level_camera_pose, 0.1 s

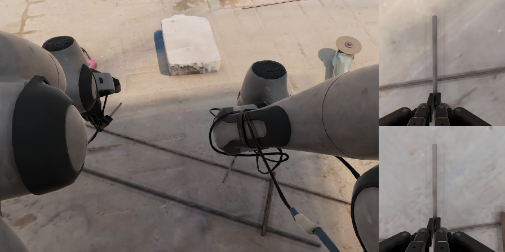R 154 785 399, -2 100 -2, 89 1 -46, 7. L -293 794 483, 0 100 -2, 88 -1 -47, 7. Camera 848, 0 85 52, 100 0 0
R538696350498600498589501454007 L427699371500600498588499453007

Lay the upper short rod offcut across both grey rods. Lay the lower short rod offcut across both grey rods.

R530695348500600499590500456000 L425697367500600499590500457000
